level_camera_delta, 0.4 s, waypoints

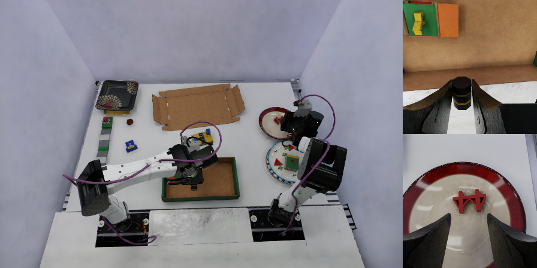R 410 867 596, -7 40 92, 100 5 5, 47. L -25 839 289, 7 95 30, 100 -8 3, 24. Camera 953, 0 86 51, 100 -1 0

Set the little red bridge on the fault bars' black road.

R501497505505494494500 L482504502505500510476
